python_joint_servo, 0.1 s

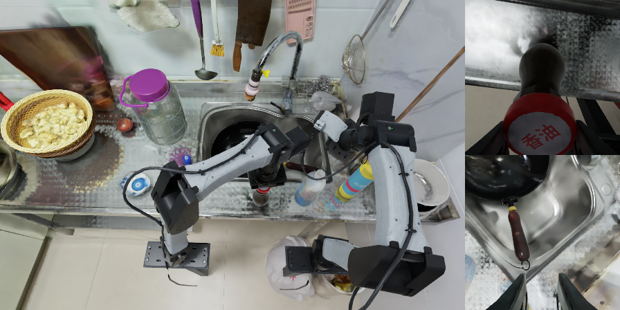R joints -8 72 78 -66 -14 -63, 298 -231 240, 50 18 -85, 76 -55 34, 23. L joints -55 103 96 -82 0 -64, 192 -42 153, 0 0 -100, 16 -99 0, 46. Camera -99 35 845, 49 3 -87, 4 -100 -1
right.servo_j([-0.141, 1.264, 1.356, -1.151, -0.245, -1.099])
right.gripper.move(0.023)
left.servo_j([-0.960, 1.806, 1.670, -1.432, -0.001, -1.116])
left.gripper.move(0.046)

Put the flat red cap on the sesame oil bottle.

right.gripper.move(0.024)
left.servo_j([-0.963, 1.804, 1.651, -1.428, 0.010, -1.119])
left.gripper.move(0.035)
